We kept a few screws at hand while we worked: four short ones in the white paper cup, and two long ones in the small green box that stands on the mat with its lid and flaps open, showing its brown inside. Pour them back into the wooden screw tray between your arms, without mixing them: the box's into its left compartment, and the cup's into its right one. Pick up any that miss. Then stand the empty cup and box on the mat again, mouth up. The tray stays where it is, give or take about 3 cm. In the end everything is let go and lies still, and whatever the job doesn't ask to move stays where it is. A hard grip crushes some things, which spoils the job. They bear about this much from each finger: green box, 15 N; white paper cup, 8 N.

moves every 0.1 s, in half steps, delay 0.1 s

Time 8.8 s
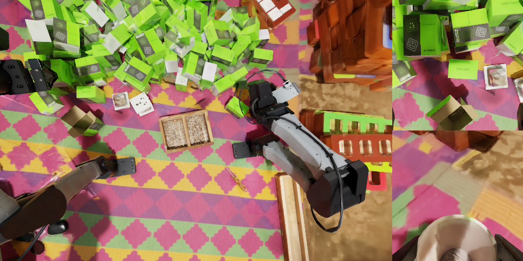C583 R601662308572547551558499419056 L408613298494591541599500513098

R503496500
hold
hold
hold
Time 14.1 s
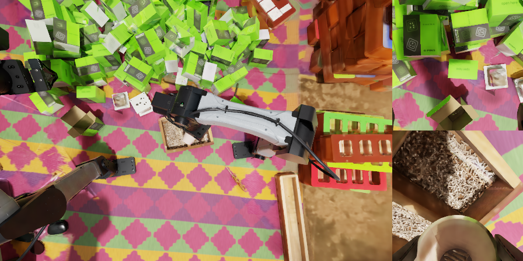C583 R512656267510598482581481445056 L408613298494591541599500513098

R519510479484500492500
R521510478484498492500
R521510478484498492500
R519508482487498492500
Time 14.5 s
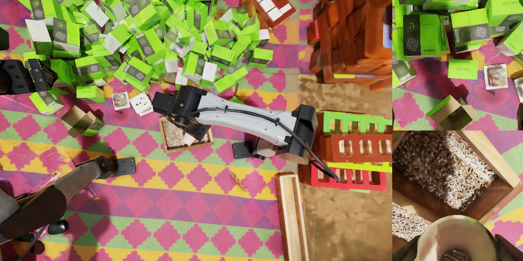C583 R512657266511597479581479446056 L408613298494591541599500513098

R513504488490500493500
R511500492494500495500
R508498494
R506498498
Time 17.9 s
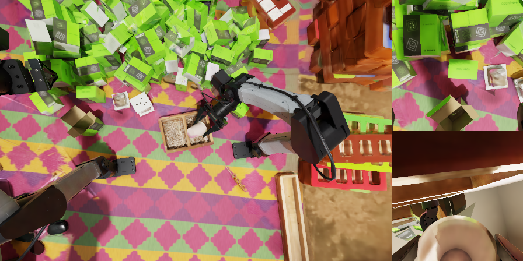C583 R517660268432541439559481421056 L408613298494591541599500513098

R500500497488508511500
R502500496487506507500
R502500496488504504500
R502500496487504502500
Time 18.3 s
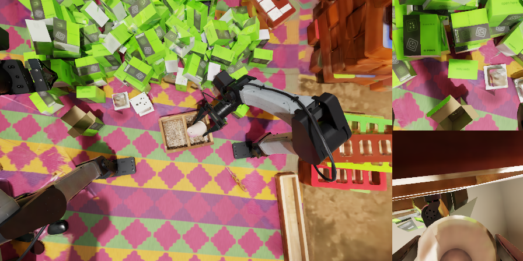C583 R516659269429539441558484420056 L408613298494591541599500513098

R502500496487504502500
R502502496487504502500
R504502495488504501500
R504504495489502498500
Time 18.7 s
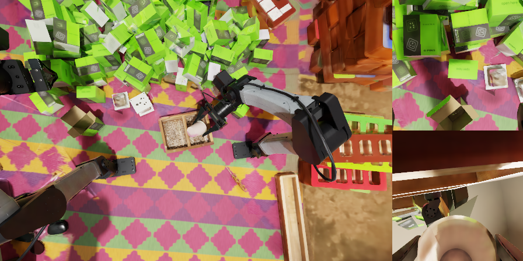C583 R516659269428537441558484420056 L408613298494591541599500513098

R504506495489502498500
R505508494490502497500
R505506494492502496500
R505506494494500495500
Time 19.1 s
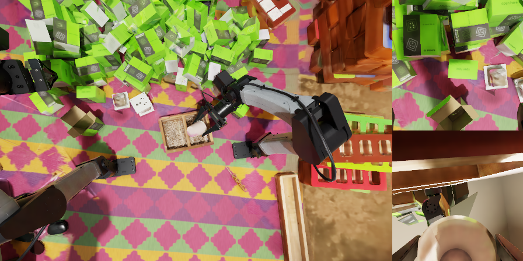C583 R516658269427535441558485420056 L408613298494591541599500513098

R505506494494500495500
R505506494494500495500
R512512489495496484500
R518516487496494474500
R518518487502486462500
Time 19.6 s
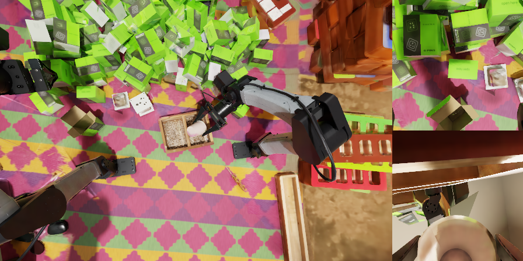C583 R516658269428536441558484420056 L408613298494591541599500513098

R515516487510480453500
R511514487519472452500
R504508492527468456500
R499504498534468458500
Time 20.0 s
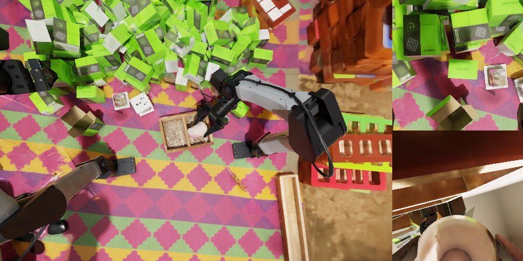C583 R518661268443550435559469425056 L408613298494591541599500513098

R494498502542466462500
R489494508548464468500
R482484520554466476500
R478478528558468481500
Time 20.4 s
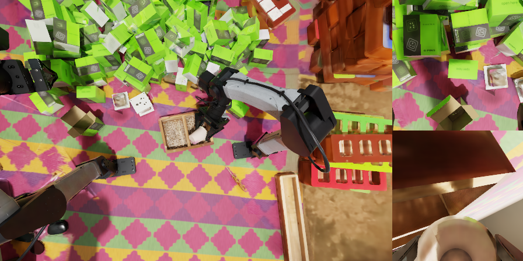C583 R520664264469565431564460434056 L408613298494591541599500513098

R478476528559468482500
R477476526559468482500
R476474528560468484500
R474470529562468487500
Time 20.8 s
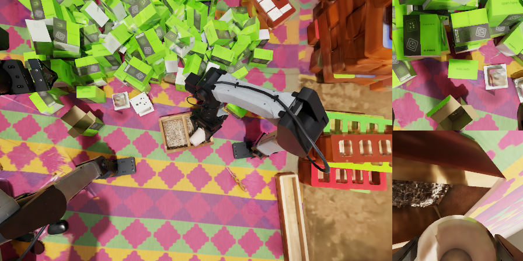C583 R520664263492578438568459439056 L408613298494591541599500513098

R472466530562468490500
R471464531563468491500
R468462531563468494500
R471456531565466497500
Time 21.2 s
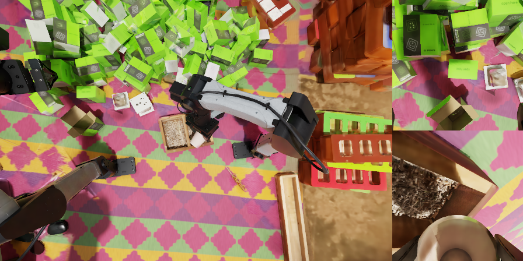C583 R520663263514587453572459445056 L408613298494591541599500513098

R475450533566466499500
R483442542567468504500
R489438550568468505500
R505432565570470508500
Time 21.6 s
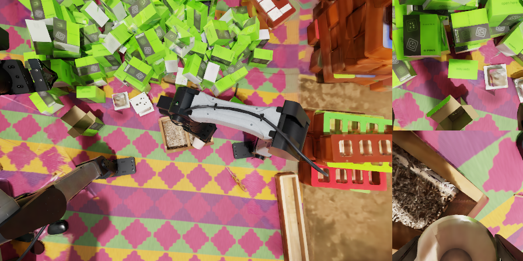C583 R523661264531592475577460450056 L408613298494591541599500513098

R514426577574472513500
R524422584571476520500
R535420586568478522500
R533428580561482523500
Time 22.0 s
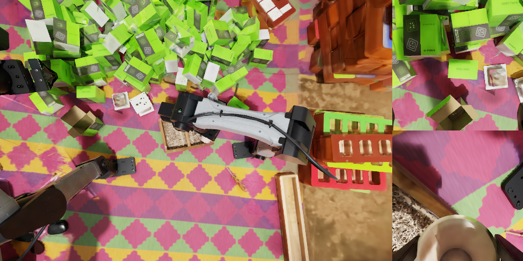C583 R531656271539592499580465451056 L408613298494591541599500513098

R531432581557484521500
R534436584554486520500
R537438585554486520500
R539436585554486520500
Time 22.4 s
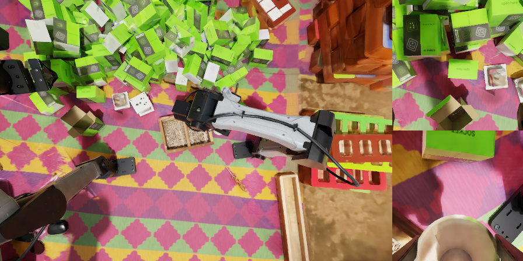C583 R543653278543589513580469448056 L408613298494591541599500513098

R539436585554486520500
R538436586556486519500
R538438586557488518500
R537440589560488518500
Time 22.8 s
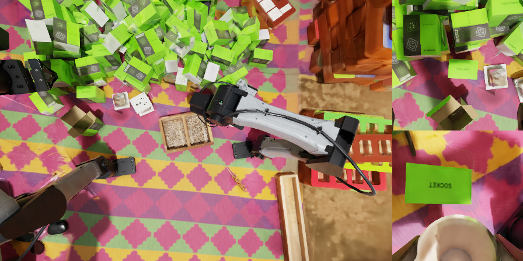C583 R555650285547585523579471446056 L408613298494591541599500513098

R534442591560490518500
R534444594565492517500
R536446597566492516500
R536446597569494514500
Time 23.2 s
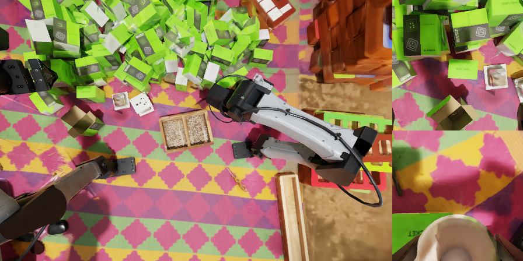C583 R568649292551581531577474441056 L408613298494591541599500513098

R538448596571496510500
R539448598575498508500
R538448596574500506500
R541450594577504504500
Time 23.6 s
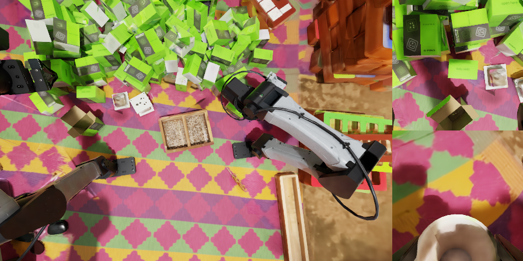C583 R580652297556574538573478435056 L408613298494591541599500513098

R544448594579508500500
R540448589578508498500
R539448588578510495500
R542450586581512493500
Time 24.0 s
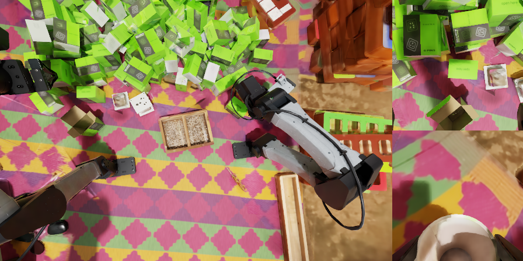C583 R591658301563566541567481428056 L408613298494591541599500513098

R530442579578512495500
R526448577578512495500
R525454578582514497500
R518470566572512497500
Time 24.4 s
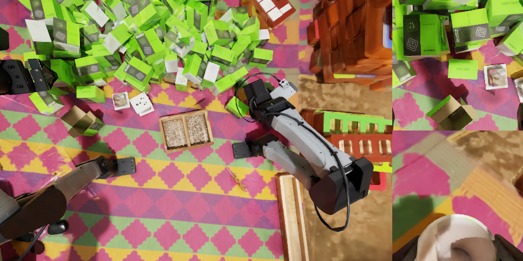C583 R600666302570558543561484422056 L408613298494591541599500513098

R504468564563508499500
R490456569559504499500
R488454565556502502500
R482464557550500508500
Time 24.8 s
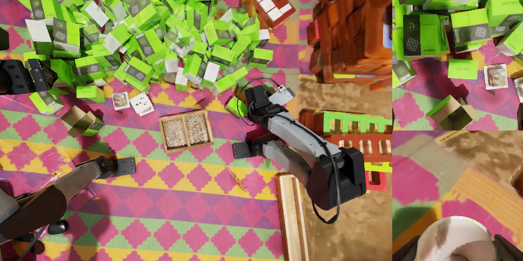C583 R604671302576549543556484419056 L408613298494591541599500513098

R479472552544498513500
R475476550538496515500
R474478549536496516500
R472484547533494518500
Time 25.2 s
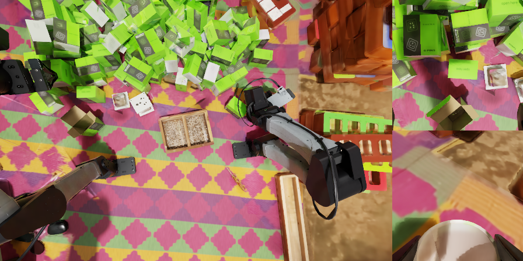C583 R605671303578544544554485417056 L408613298494591541599500513098

R470488547531492519500
R468490545531492522500
R466494542526492523500
R467496539525490524500
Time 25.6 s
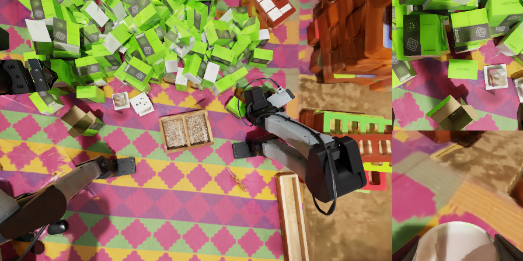C583 R606671303580541544553486416056 L408613298494591541599500513098

R467496539523490525500
R465496540523490525500
R465494540522488526500
R464494539522488526500
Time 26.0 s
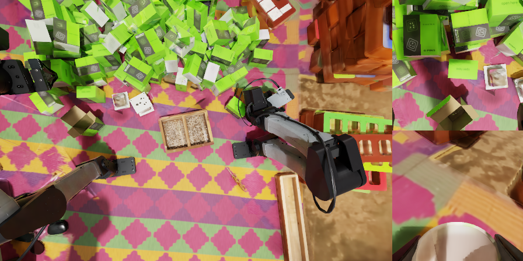C583 R606671303581540544552486416056 L408613298494591541599500513098

R464494539522488526500
R464496539522488526500
R464496539522488526500
R464496539522488526500
R464496539522488526500
R464496539522488526500
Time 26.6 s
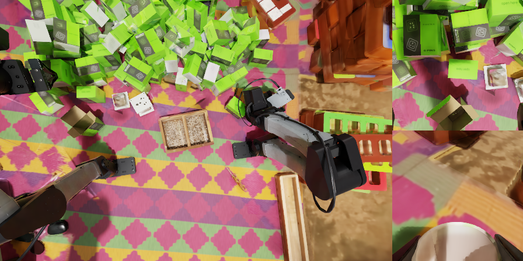C583 R607671303581540544552486416056 L408613298494591541599500513098

R462494540522488526500
R462494540522488526500
R462494540522488526500
R500500500500500500500
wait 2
R492498503502496506500
R491498504503496508500
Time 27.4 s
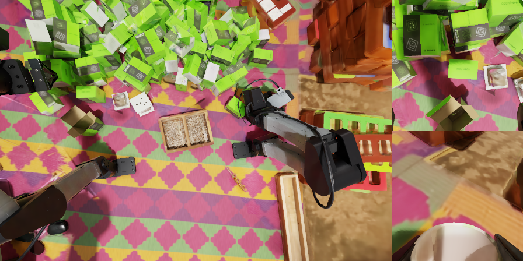C583 R608672302583538541550483415056 L408613298494591541599500513098

R489496508506496508500
R488492514509496509500
R485488521513496511500
R487490519511496509500
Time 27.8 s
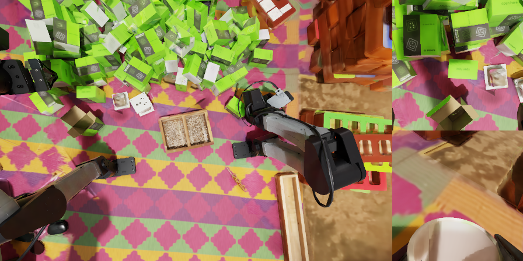C583 R608673301583539540550479416056 L408613298494591541599500513098

R487490519511496509500
R487488519511496509540
R487490519511496509540
R489476525520498503524
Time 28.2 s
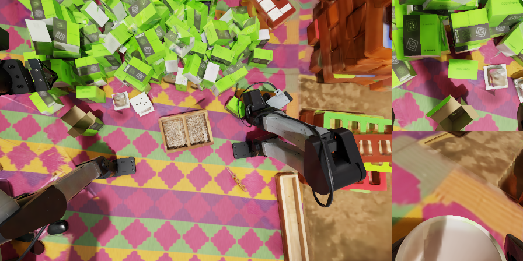C583 R608677298581545538552475419095 L408613298494591541599500513098

R491464536527500500500
R493464535526500498500
R496468528523502498500
R496474522516502495500
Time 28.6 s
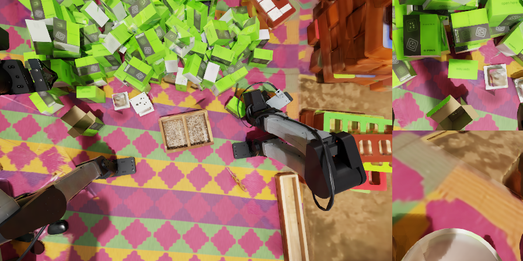C583 R607675301579545541553482417098 L408613298494591541599500513098

R501480514511502495500
R500490503500500497500
R500500493491498501500
R495494494489498508500
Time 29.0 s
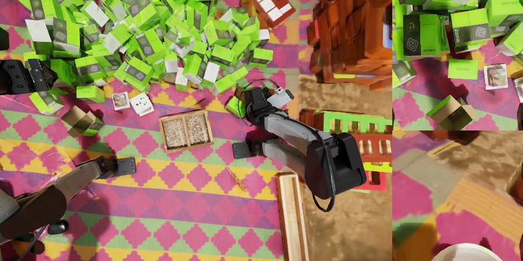C583 R607672303580541543552485416098 L408613298494591541599500513098

R494490495489496513500
R489488498488496518500
R486492495485496521500
R484494492482496523500
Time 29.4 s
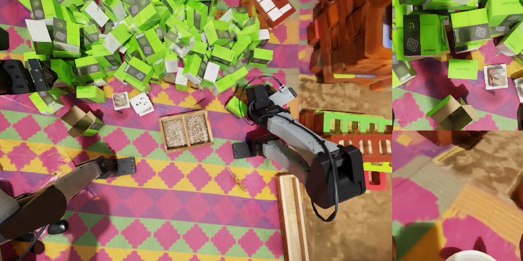C583 R605667305578545545554489417098 L408613298494591541599500513098

R486494488482496523500
R485496476480496527500
R482496468477496529500
R476486463479496535500
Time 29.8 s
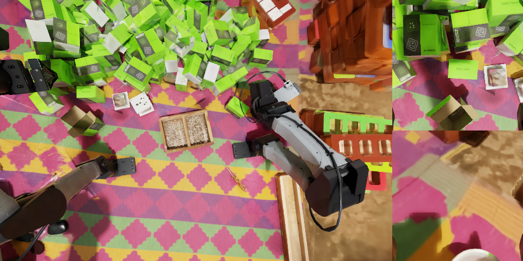C583 R603662305572553545557491419098 L408613298494591541599500513098

R470478462481496541500
R465466466486496542500
R463462470489496540500
R469472478491496531500
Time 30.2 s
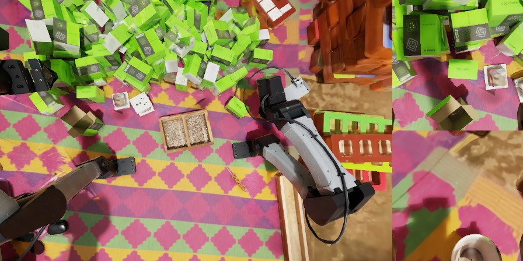C583 R598653304561564547560502420098 L408613298494591541599500513098

R475484483493498525500
R484502485490498517500
R488510487492498513500
R489512488493500510500
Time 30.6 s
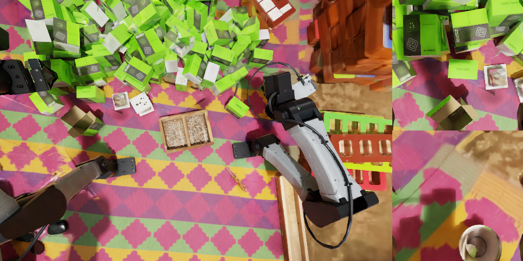C583 R597649303556568547561505421098 L408613298494591541599500513098

R490512490494500509500
R491510491494500509500
R490510493494498509500
R491508494496498508500
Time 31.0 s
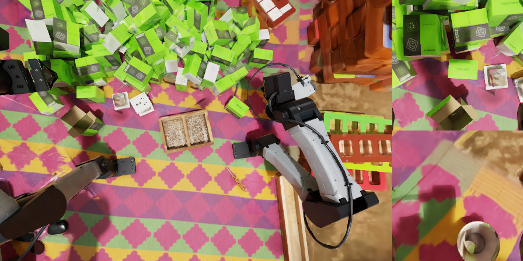C583 R596650302555570546560505420098 L408613298494591541599500513098

R495506496
R498502497
hold
hold
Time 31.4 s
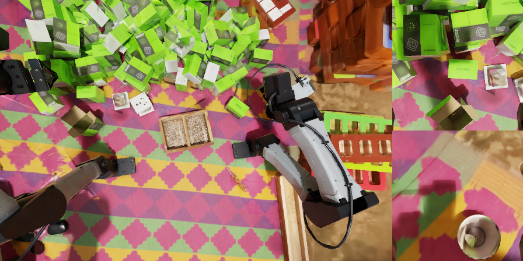C583 R595651301552572545561505421098 L408613298494591541599500513098

hold
hold
hold
R494496505493490500500 L497504490497486500500
R487494507484478499500 L496508478497472500500
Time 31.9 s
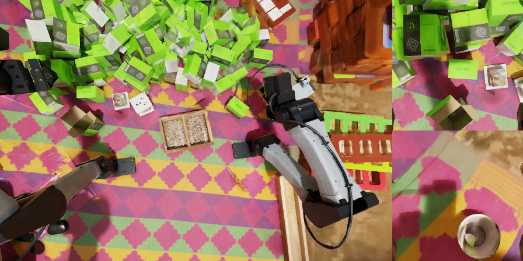C583 R595651301552572545561506421098 L408613298494591541599500514098

R479476515480464500500 L503516456494458499500
R477464519476456500500 L512522435494448499500
R474454526474452502500 L517524421496442498500
R474452529474448502500 L518528413496438498500
